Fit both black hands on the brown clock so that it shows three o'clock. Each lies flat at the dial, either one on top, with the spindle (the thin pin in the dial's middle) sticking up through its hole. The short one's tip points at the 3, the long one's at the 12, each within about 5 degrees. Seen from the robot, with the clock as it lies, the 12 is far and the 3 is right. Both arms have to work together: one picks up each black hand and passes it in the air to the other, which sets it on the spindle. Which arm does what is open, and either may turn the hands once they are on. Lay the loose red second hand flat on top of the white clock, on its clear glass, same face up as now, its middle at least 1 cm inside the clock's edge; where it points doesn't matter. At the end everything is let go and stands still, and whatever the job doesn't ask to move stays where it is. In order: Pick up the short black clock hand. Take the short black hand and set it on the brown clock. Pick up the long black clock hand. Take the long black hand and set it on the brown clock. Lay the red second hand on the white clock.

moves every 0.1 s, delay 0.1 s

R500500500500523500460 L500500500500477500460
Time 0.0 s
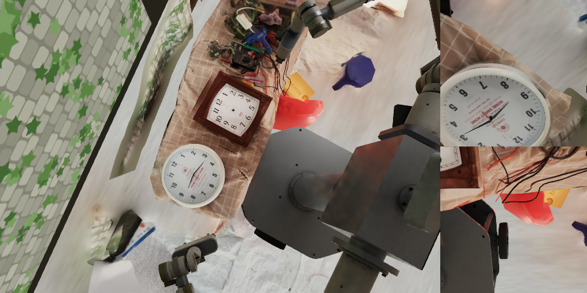C583 R565789374499600500549501587084 L482802192498600501407499464084

R500500501500547500460 L499501500501454499460
R500500501500551500460 L500501500501450499460
R500500501500551500474 L500501500500449500468
R500499502500527500491 L499501501500473500485
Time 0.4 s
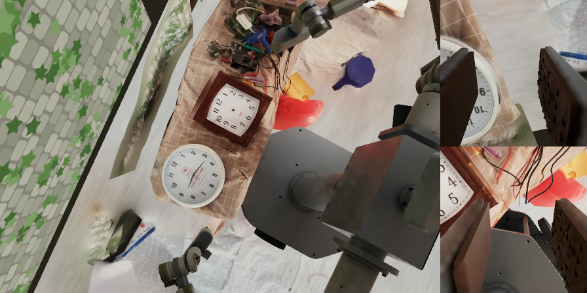C583 R565789374499600500596501527025 L482802192498600501460500408021

R500499502501504500500 L499501500500497500495
hold
hold
hold
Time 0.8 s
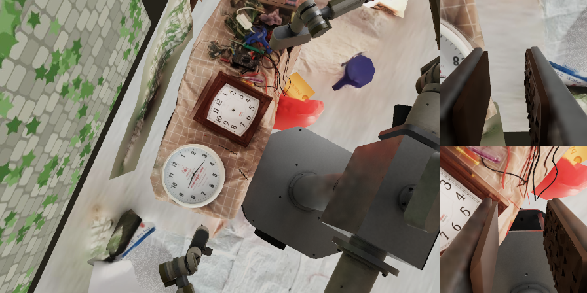C583 R565789374499600500597501524023 L482802192498600501462500407017

hold
L500504503
L499513510499503500500
L500527519497505499500
L504540529496507499500
L512551538496510499500
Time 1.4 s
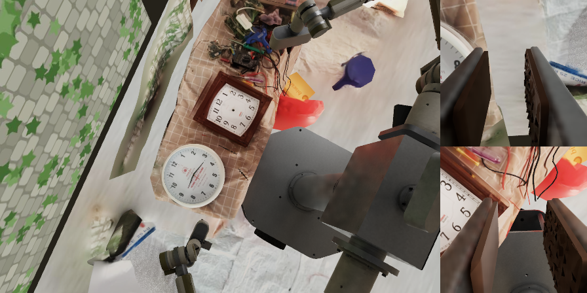C583 R565789374499600500597501524023 L481810198499600498457498410017

L522560546496511498500
L533565552497512498500
L546567556498513498500
L557565557499513497500
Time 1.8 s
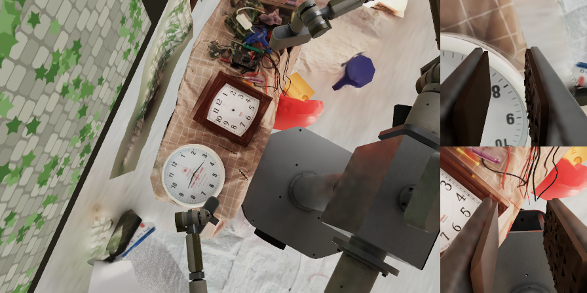C583 R565789374499600500597501524023 L491836218499600493443494418017

L567560556500513496500
L571552553501511496500
L570543547501510497500
L563532539501508497500
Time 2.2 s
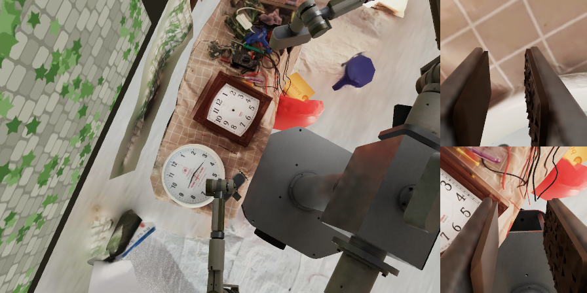C583 R565789374499600500597501524023 L517861241502600493430497429017

L551521529502506497500
L531511517501504498500
L512504506
L503501501
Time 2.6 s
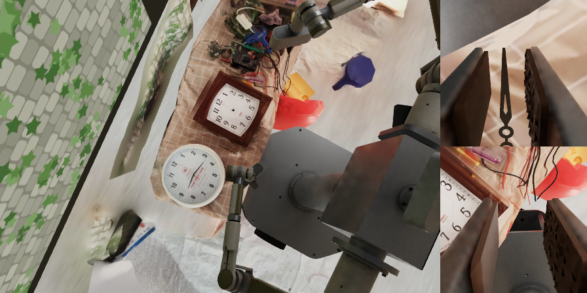C583 R565789374499600500597501524023 L535869252505600495424501435017

hold
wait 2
L501503500
L502510499
L502511499
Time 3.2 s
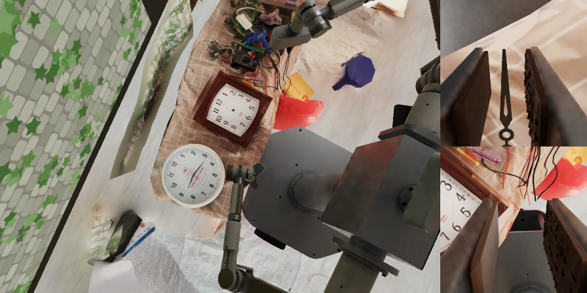C583 R565789374499600500597501524023 L535870251505600495424500435017

L502505499
hold
hold
hold
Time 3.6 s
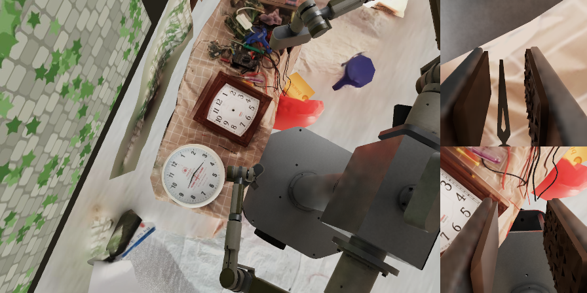C583 R565789374499600500597501524023 L535872251505600494424500435017

hold
L501500501
L501500502500501500500
L501500502
L501501502
hold
L500501500
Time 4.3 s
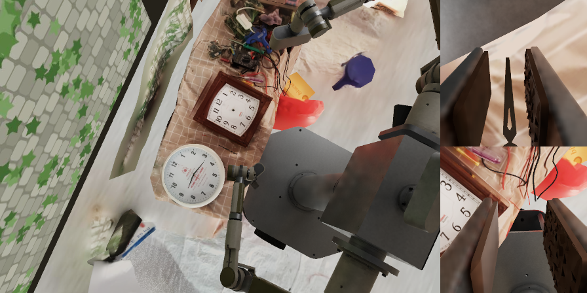C583 R565789374499600500597501524023 L536872252505600494424500435017

L500502500
hold
hold
L500501500
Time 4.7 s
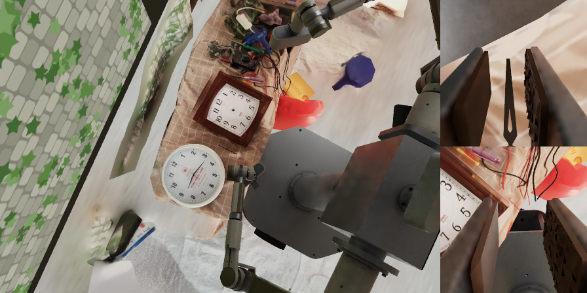C583 R565789374499600500597501524023 L536873252505600494424500435017

hold
L500502500
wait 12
L500501500500500500495
L500501500500500500495
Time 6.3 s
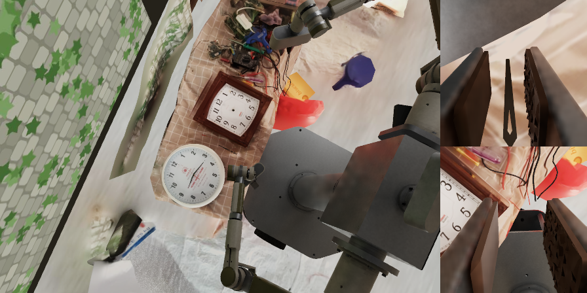C583 R565789374499600500597501524023 L536873252505600494424500435016

L500501500500500500495
L500500500500500500495
L500500499500500500495
L500501500500500500495
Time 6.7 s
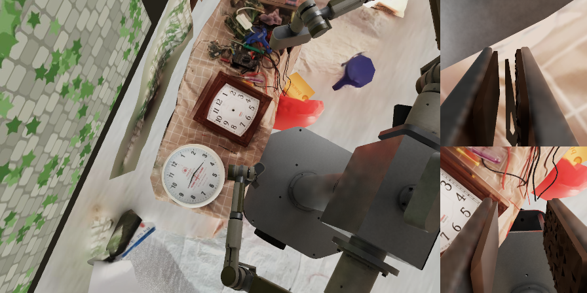C583 R565789374499600500597501524023 L536873252505600495424501436005

L499501500
hold
hold
L500500499500500500508
hold
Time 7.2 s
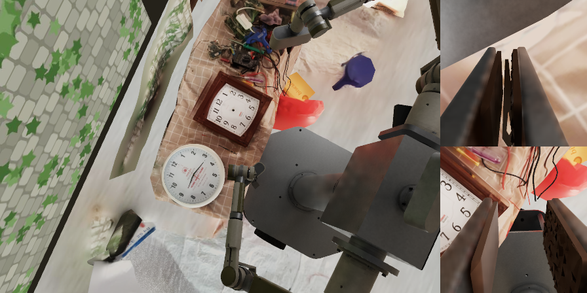C583 R565789374499600500597501524023 L536873252505600495424501436005

hold
hold
L500483500
L500465500
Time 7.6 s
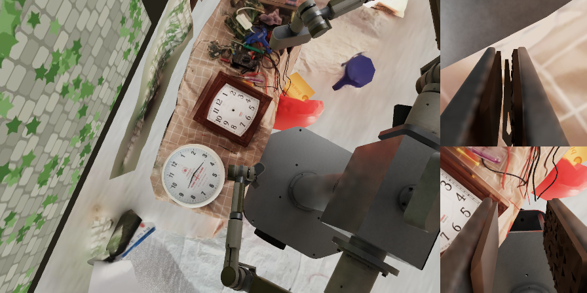C583 R565789374499600500597501524023 L536871252505600494423500436005

L490463510
L481467518
L478468520
L479467522
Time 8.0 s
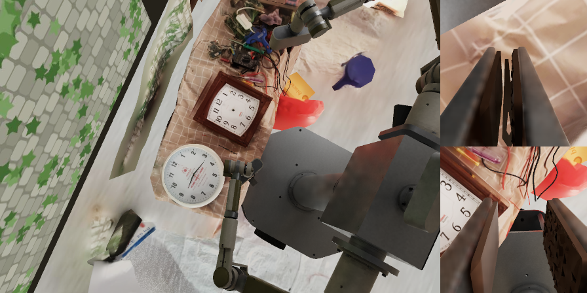C583 R565789374499600500597501524023 L530856257505600495424500435005

L488481513501521499500
L497495504502543498500
L501500500502547497500
L501500500502546497500
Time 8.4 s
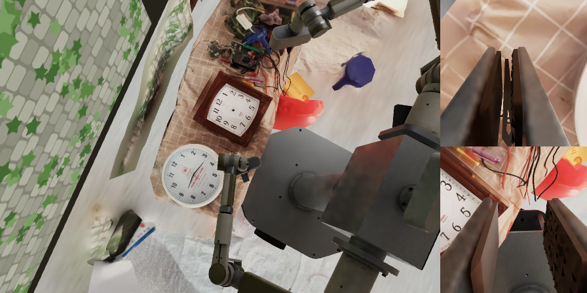C583 R565789374499600500597501524023 L527851261505600494404503474005

L500500500502525499500
L501500500501504500500
hold
hold
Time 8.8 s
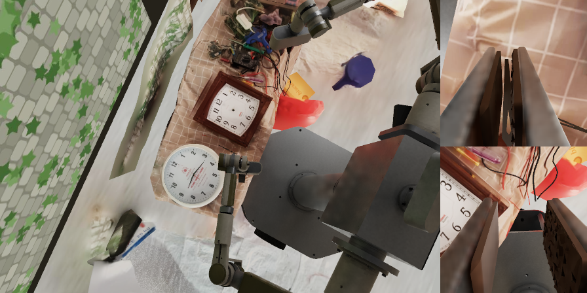C583 R565789374499600500597501524023 L527851261505600495400505505005

hold
R497503498
R488511491499501500500
R476521482498503500500
R466531471497504499500
R460541458496504498500
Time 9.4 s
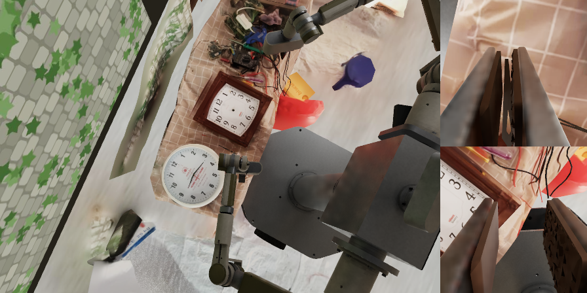C583 R555797367499600498598501519023 L527851261505600495400505506005

R457549444495504499500
R457554429494505499500
R461558418493506498500
R466557406492505498500
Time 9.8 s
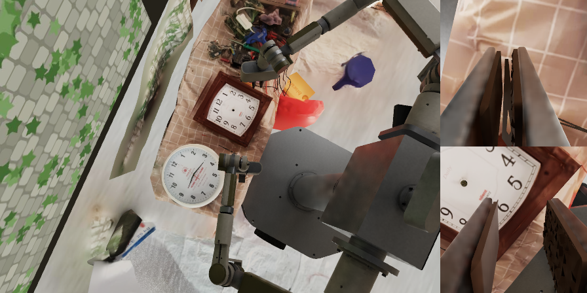C583 R538817344500600491599501511023 L527851261505600495400505506005

R474554398492505497500
R482548395492505497500
R489540397492505498500
R496531405493505498500
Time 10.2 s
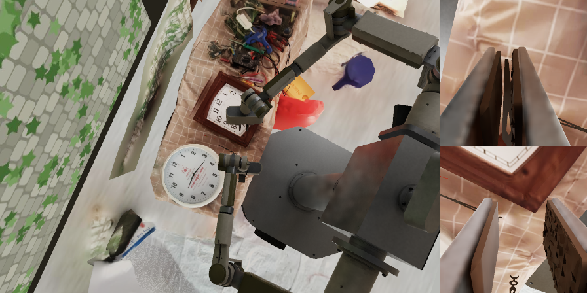C583 R527841296502597478600498500023 L527851261505600495400505505005

R500522419494504498500
R501514439495503498500
R502507463497501499500
R501502486
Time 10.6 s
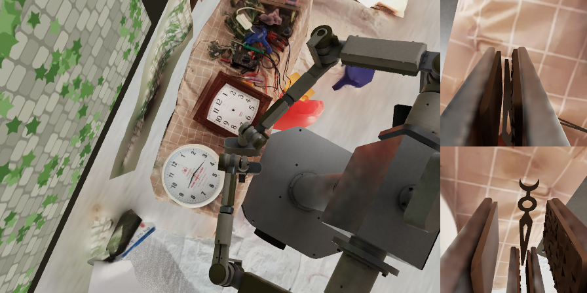C583 R527847270503596471600496496023 L527851261505600495400505505005

R500501497
R500500500
hold
hold
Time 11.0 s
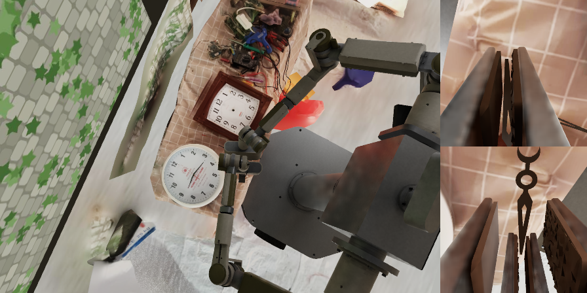C583 R527847269503596471600496496023 L527851261505600495400505505005

R501504499499501500500
R502511497
R503513497499501500500
R502506498
hold
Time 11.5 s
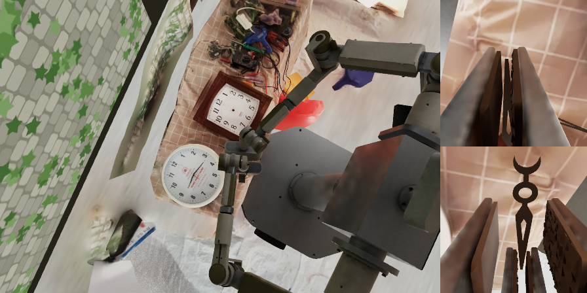C583 R528851269502595469600496494023 L527851261505600495400505505005

hold
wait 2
R500500500500500500495
R500500500500500500495
R500500500500500500494
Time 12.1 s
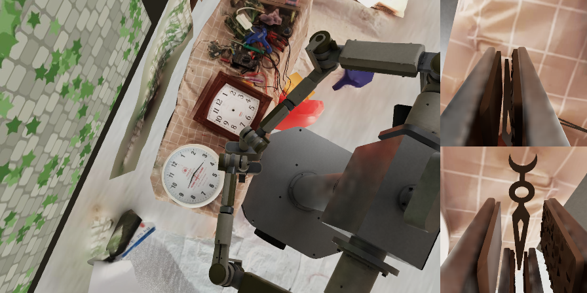C583 R528851268502595469600496494019 L527851261505600495400505505005

R500500500500500500494
R500500500500500500494
R500500500500500500495
R500500500500500500495
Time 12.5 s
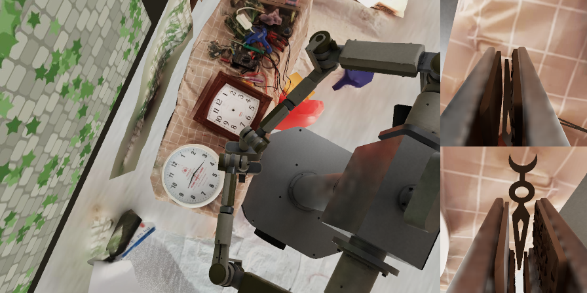C583 R528851268502595469600496494010 L527851261505600495400505505005

R500500500500500500495
R500500500500500500495
hold
hold
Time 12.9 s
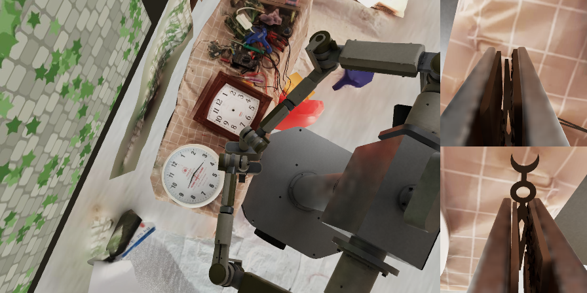C583 R528851269502595469600496494004 L527851261505600495400505506005

hold
R500500500500500500507
hold
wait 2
L499500500500500500520
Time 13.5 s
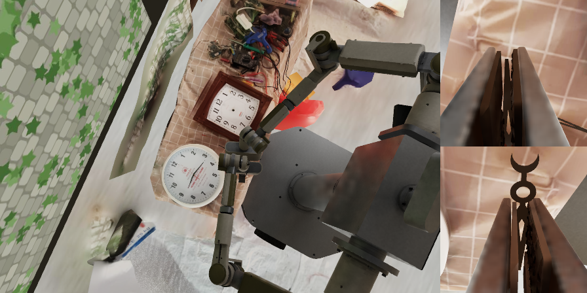C583 R528851269502595469600496494004 L527851261505600495400505506005

L499500500500500500520
L500500500500500500505
hold
hold
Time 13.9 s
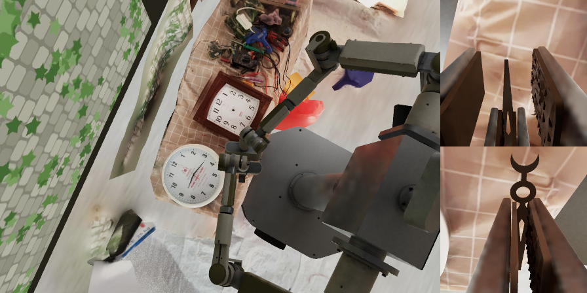C583 R528851269502595469600496494004 L527851261505600495400505506024

hold
R499488512 L499487489
R498475523 L499474477
R495470529 L496471473500500500495
R495470529 L496471473500500500495
R496483516501521493500 L496484485501522499495
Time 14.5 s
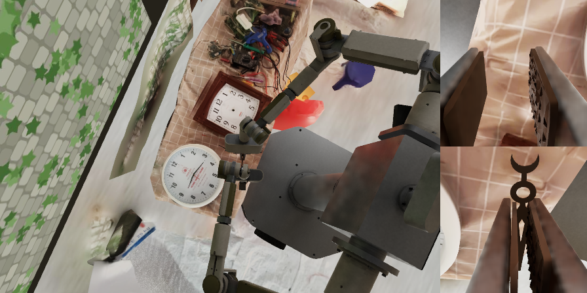C583 R527840278502595468600496494004 L527839250505600495400505506021

R498496505501543486500 L498496497502545498495
R500500501501547485500 L500500500502549497500
R500500500501546485500 L500500500502548497500
R500500500501546485500 L500500500502548497500
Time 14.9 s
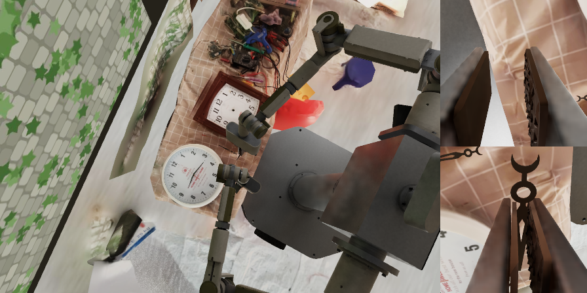C583 R526838280502595469568476431004 L526838249504600494431507572017

R500500500501546485500 L500500500502549497500
R500500500502546485500 L500500500503549497500
R500500500502546485500 L500500500503548497500
R500500500501546485500 L500500500502549498500
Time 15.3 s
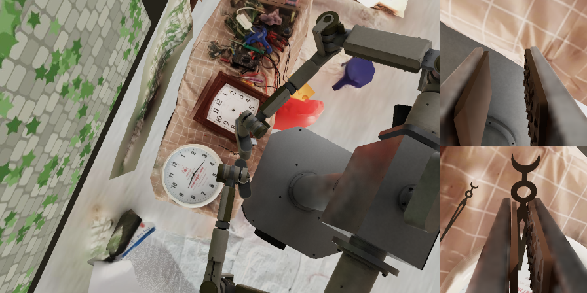C583 R527838280503595470497470405004 L525838248504600494502506600017

R500500500501547485500 L500500500502549498500
R500500500501546485500 L500500500502549497500
R500500500501546485500 L500500500502549497500
R500500500502546485500 L500500500501526498500
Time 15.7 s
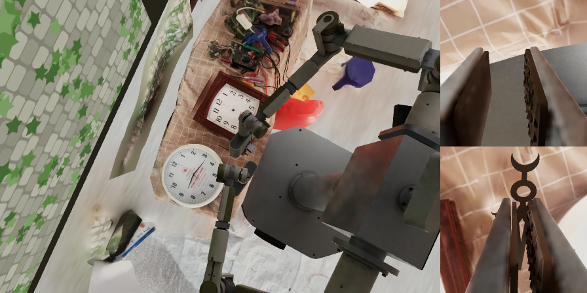C583 R526838280503595469427481434004 L526838249504600495573501569017

R500500500501546485500 L500500500500504500500
R500500500500525492500
R500500500500504499500
hold
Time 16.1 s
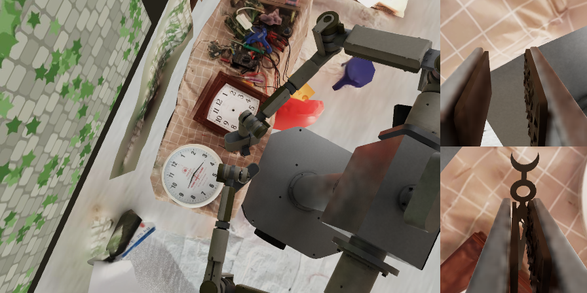C583 R526838280503595469405493469004 L526838249504600494575501566017

hold
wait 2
R496505508503503499500
R488518528509511497500
R482530553516520495500
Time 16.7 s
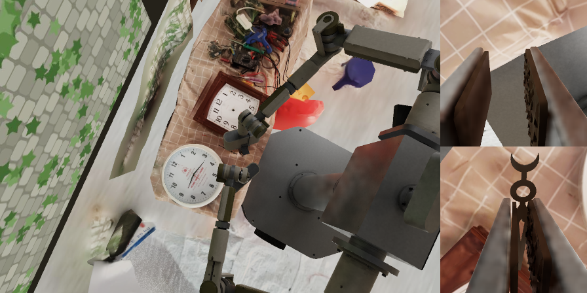C583 R523842286502597475403496477004 L526838249504600494575501566017

R482537572522527494500
R487536583525532494500
R496530587526532495500
R504521578524528496500
